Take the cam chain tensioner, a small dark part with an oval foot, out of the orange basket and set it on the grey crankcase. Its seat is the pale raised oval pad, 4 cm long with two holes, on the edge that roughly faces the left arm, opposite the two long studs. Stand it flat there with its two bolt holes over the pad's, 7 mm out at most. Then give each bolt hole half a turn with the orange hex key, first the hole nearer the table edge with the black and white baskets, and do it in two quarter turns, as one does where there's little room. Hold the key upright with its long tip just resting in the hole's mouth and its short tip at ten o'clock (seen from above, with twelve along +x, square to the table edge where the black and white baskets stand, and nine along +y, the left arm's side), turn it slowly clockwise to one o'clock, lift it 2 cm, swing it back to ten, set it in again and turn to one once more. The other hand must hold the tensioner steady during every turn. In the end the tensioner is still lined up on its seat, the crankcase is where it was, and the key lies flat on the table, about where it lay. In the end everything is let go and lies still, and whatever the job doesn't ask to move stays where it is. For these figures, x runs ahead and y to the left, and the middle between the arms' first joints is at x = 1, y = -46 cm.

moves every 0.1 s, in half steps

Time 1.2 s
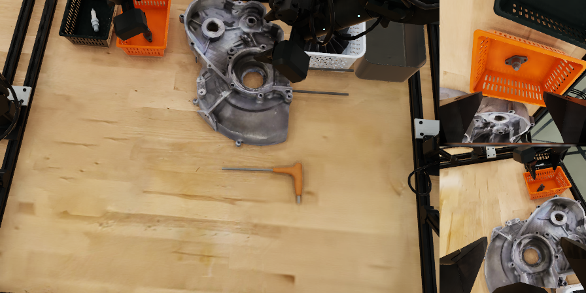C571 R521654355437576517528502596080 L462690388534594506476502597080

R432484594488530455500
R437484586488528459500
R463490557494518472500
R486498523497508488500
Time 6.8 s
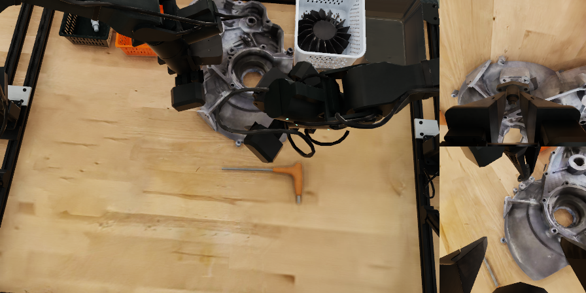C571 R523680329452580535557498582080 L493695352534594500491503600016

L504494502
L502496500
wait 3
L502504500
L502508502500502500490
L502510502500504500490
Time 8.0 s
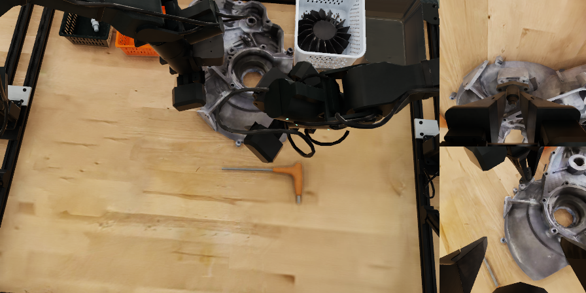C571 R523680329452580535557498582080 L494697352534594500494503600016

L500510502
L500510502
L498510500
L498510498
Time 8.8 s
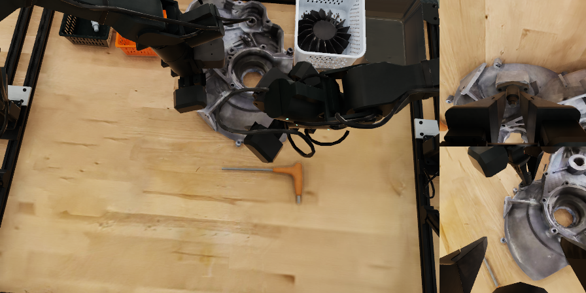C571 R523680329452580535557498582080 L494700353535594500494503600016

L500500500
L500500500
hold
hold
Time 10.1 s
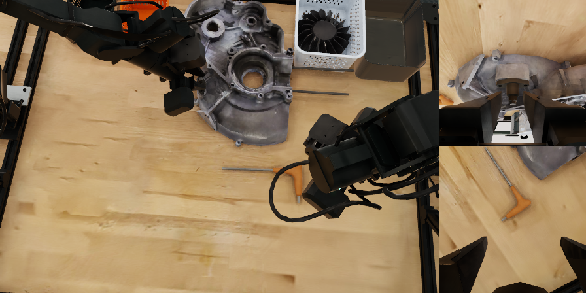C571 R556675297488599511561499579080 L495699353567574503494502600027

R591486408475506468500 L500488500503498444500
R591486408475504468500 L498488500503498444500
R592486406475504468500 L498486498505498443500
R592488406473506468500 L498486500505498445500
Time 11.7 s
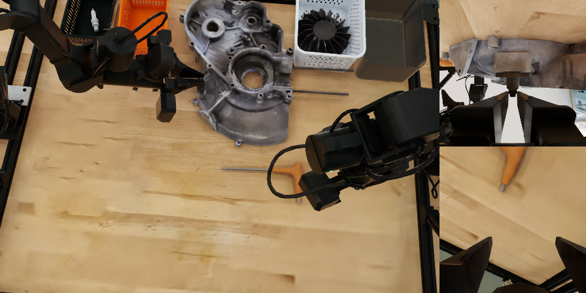C571 R558687291495597475592514536068 L496696353594533506493501600010

R422566569485554513492
R420566571485556513494
R453540542491534507500
R485512515498510502500
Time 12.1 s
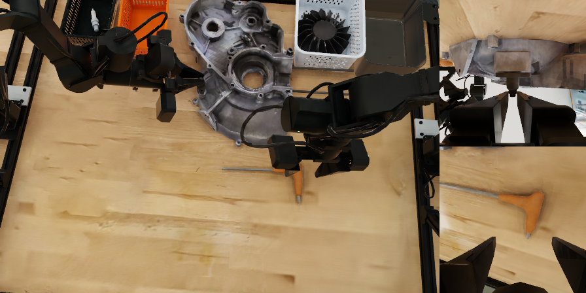C571 R546697301480594472597523506061 L496696353594533506493501600010

hold
hold
hold
hold
hold
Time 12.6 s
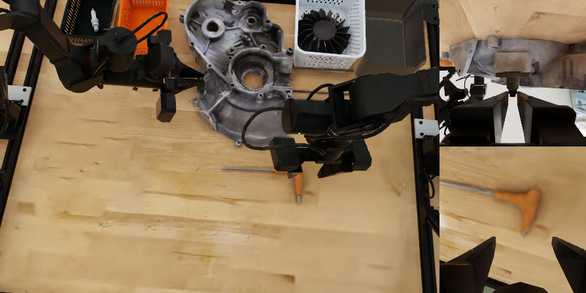C571 R547697301481594472597522507061 L496696353594533506493501600010

R498522498500502500484
R496544496498504500484
R496552498498502500486
R496546498500502500494
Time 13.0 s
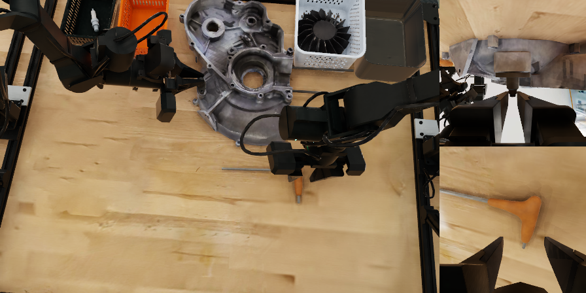C571 R546704301480594472597523505044 L496696353594533506493501600010

R498538500
R500530500
R500518500500500500490
R500510500500500500490
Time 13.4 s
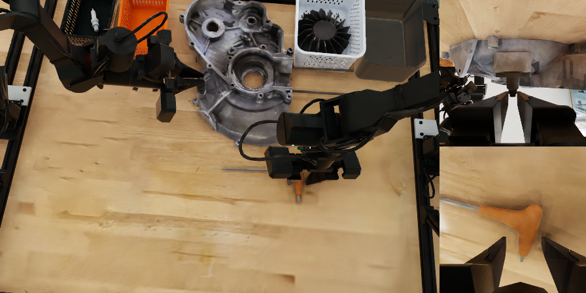C571 R546710300479594472597523506035 L496696353594533506493501600010

R500506498500500500485
R500506498500500500490
R500504498500500500472
R502502500500500498477
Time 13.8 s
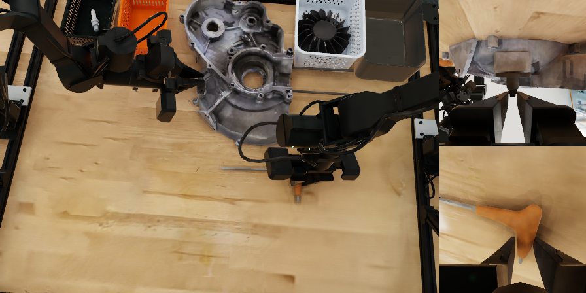C571 R545710300479594472597523506019 L496696353594533506493501600010

R502502500500500498482
R502502500500500500482
R500502502500502500482
hold
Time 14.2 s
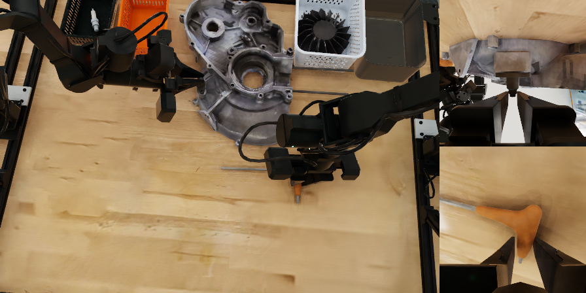C571 R545710300479594472597523506019 L496696353594533506493501600010

hold
hold
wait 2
R492462505505490508490
R485424509509480515490
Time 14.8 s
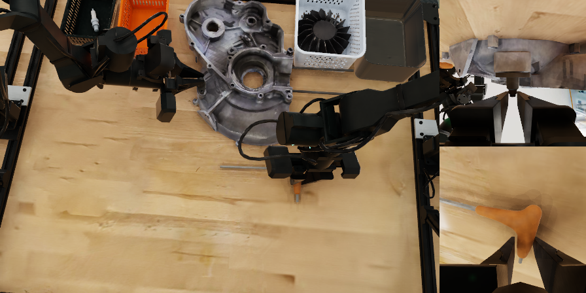C571 R545707301478594473596525509019 L496696353594533506493501600010

R475404518518462529490
R474408526527450538490
R469408539538440547490
R468410547544434548490
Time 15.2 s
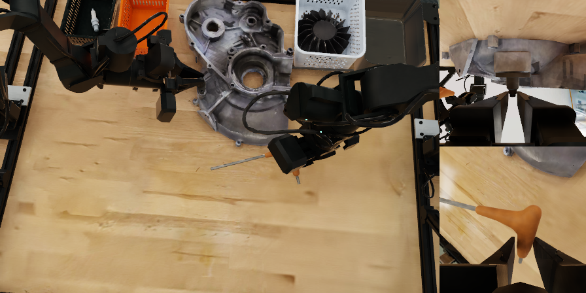C571 R539689307463590480577543548019 L496696353594533506493501600010

R465410555552434548490
R461412562556436547490
R460414568562440543490
R456416574566442541490
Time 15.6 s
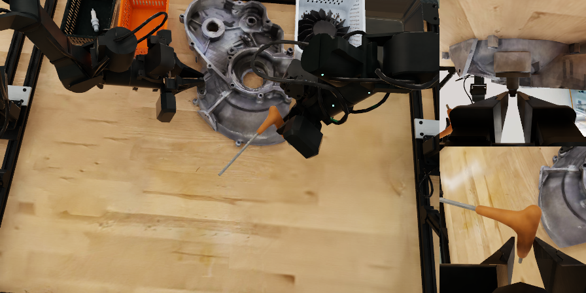C571 R533675318445583489538536585019 L496696353594533506493501600010

R456420578571444536490
R455424580575448534490
R453430580581452531490
R451436582583456527490
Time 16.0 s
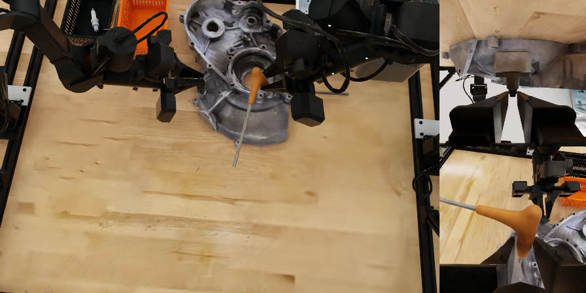C571 R522660337427568504493486599019 L496696353594533506493501600010

R451444582586462523490
R451448580588464521490
R450460576590468516490
R450466576592474514490
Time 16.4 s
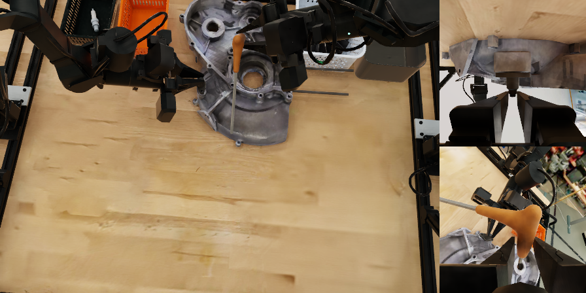C571 R513653352417553517476438574019 L496696353594533506493501600010

R450478569595478510490
R449486565595482506490
R451498558597488504490
R450506554597492502490
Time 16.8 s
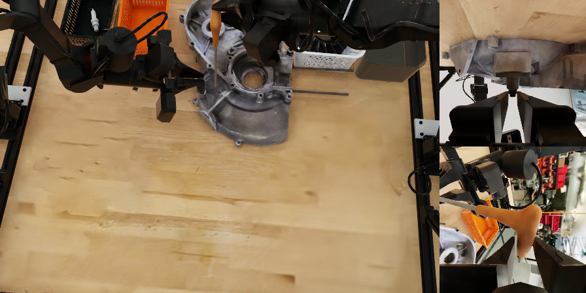C571 R501651367410530533471405508019 L496696353594533506493501600010

R470504531558496501490
R491496509518498500490
R500492498
R500494500
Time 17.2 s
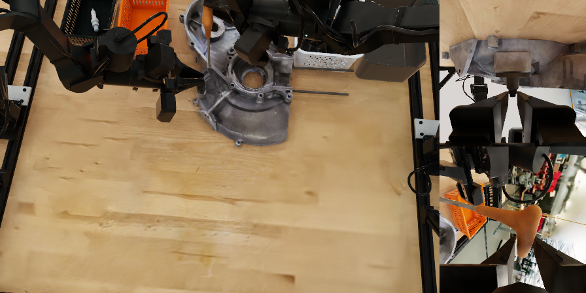C571 R499652370410525535471405492019 L496696353594533506493501600010

R500492500
R500494500
R500496498
hold
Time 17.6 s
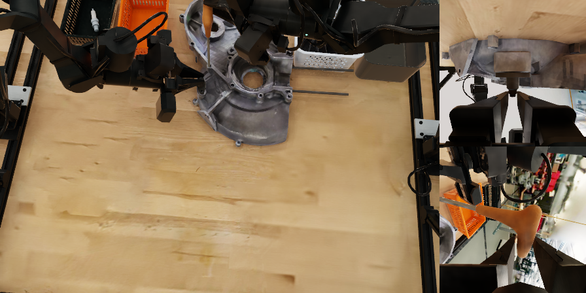C571 R499651370410524536471405492019 L496696353594533506493501600010

hold
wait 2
R486504497504468500490
R471508494506438497490
R467512491506422497490
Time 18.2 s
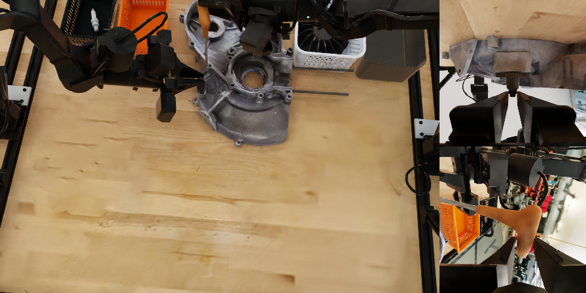C571 R495652370403524510475405483019 L496696353594533506493501600010

R469514485504420498490
R472520482502424498490
R476520480502424498490
R482518481502444500490
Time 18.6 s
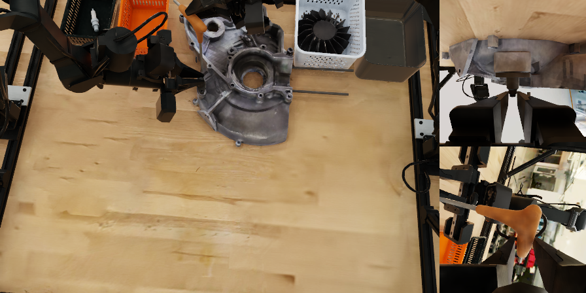C571 R489655366411523461486404474019 L496696353594533506493501600010

R489514485502460500490
R491516487502472498490
R493514491500476498490
R495510492500486500490
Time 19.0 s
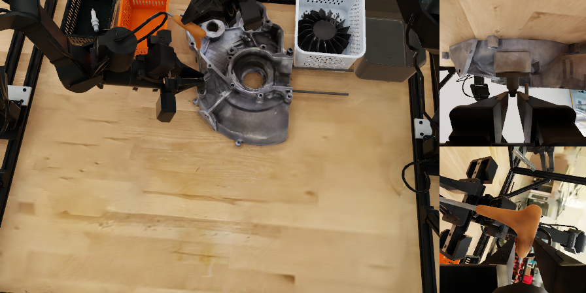C571 R487658363420524444491405472019 L496696353594533506493501600010

hold
hold
hold
hold
R502504500
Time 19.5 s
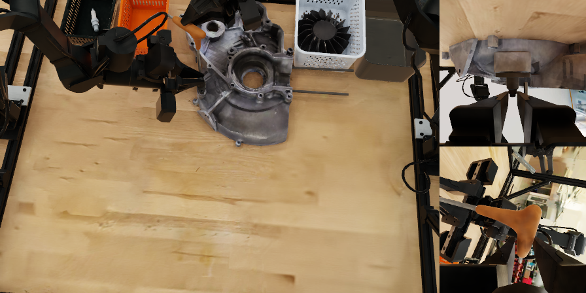C571 R487658363421523444492404471019 L496696353594533506493501600010

R502508502
R502508502
R500506500
R500506498
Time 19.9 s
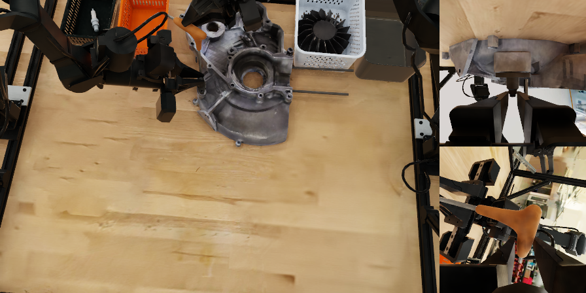C571 R487659363421523444492404471019 L496696353594533506493501600010

R500506498
R500506500
R500506500
R500506500
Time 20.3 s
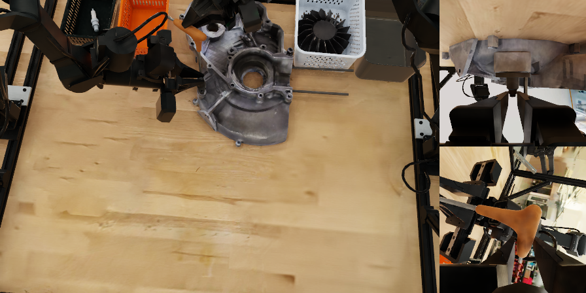C571 R487660363421523444492404471019 L496696353594533506493501600010

R500504500
hold
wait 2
R500502502500508500490
R500500504500516500490
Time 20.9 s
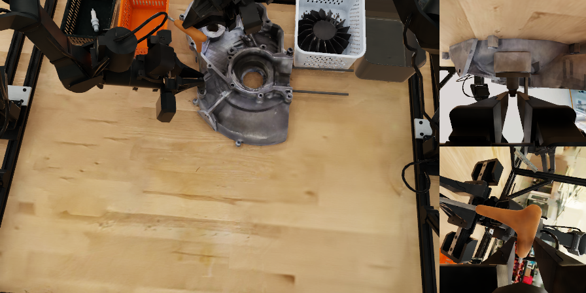C571 R487661363420523445492405471019 L496696353594533506493501600010

R501500506498526500490
R503498508498530500490
R505498508498532500490
R505498508498532500490
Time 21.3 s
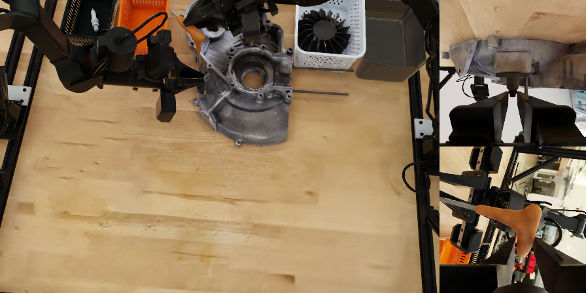C571 R488661365410524464485405474019 L496696353594533506493501600010

R506500505498534500490
R507498507498534502490
R506498505498532502490
R506500503498532500490
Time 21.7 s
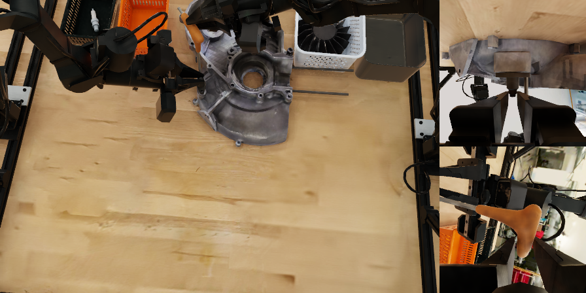C571 R490661367404524485479405478019 L496696353594533507493501600010

R506498505498534500490
R506498505498534502490
R508498503498532502490
R508498503498532500490
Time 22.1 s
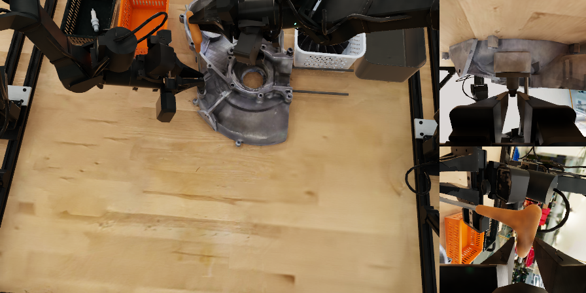C571 R491661367403524507475405483019 L496696353594533507493501600010

R508498503498534500490
R508500503498534502490
R508500501498532502490
R510498503498532500490
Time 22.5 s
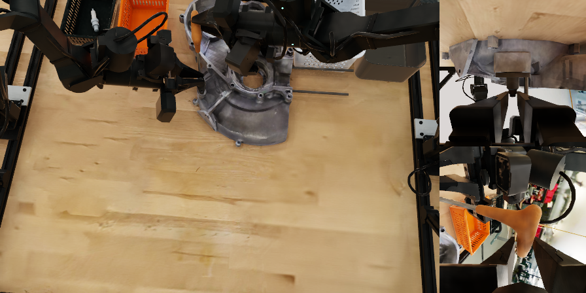C571 R493661368407524527472405489019 L496696353594533507493501600010

R510496501498532500490
R510498501498534502490
R508502499498534502490
R510500499498534500490
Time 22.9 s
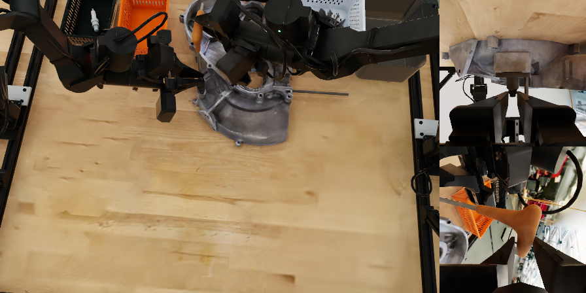C571 R495661368417524550470405496019 L496696353594533507493501600010

R510498501498532500490
R508500499498532500490
R508502499498534502490
R510502497498534502490
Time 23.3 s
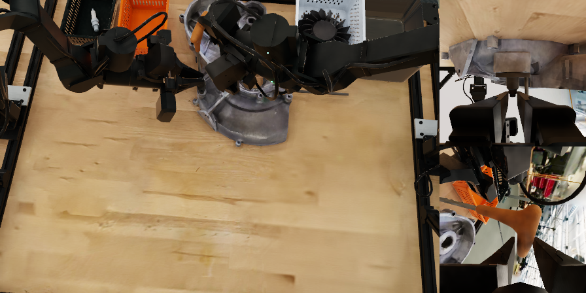C571 R497661368430524567469405502019 L496696353594533507493501600010

R510500495498532500490
R508498497498532500490
R506500497498526500490
R506502497498520500490
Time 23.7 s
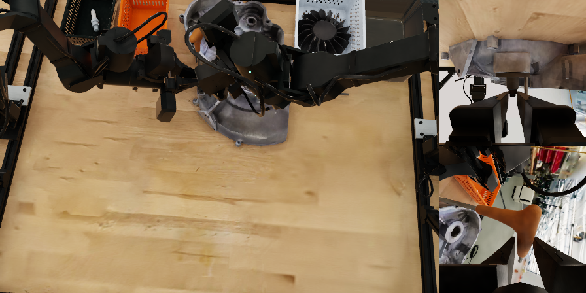C571 R499661367445524580470405508019 L496696353594533507493501600010

R504492500500510500490
R502480500
R500470500500496500490
R498464502500492500490
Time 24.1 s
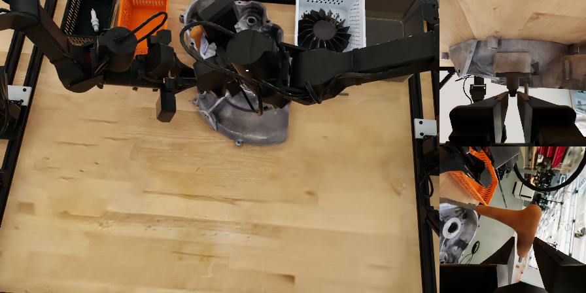C571 R499657367446524581470405509019 L496696353594533507493501600010

R490474505502466500490
R484484505504442500490
R480494504506426499490
R478496500506422499490
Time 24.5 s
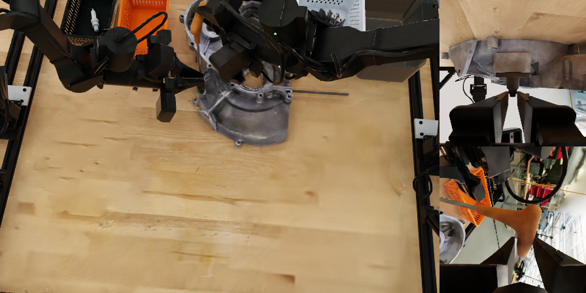C571 R496655369423525559469405499019 L496696353594533507493501600010

R480498498504420500490
R479498494504418498490
R479500490506420497490
R481500486504420498490
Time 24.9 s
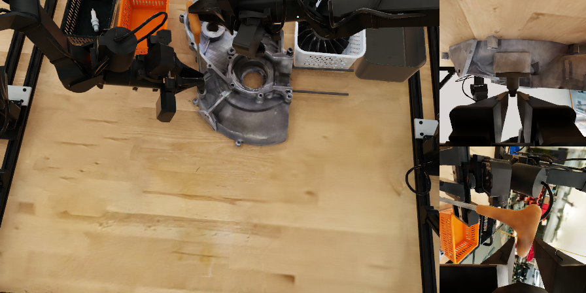C571 R491655368403524503476405482019 L496696353594533507493501600010

R485502485504420498490
R485502483504418498490
R489508485502432500490
R493510485502446500490
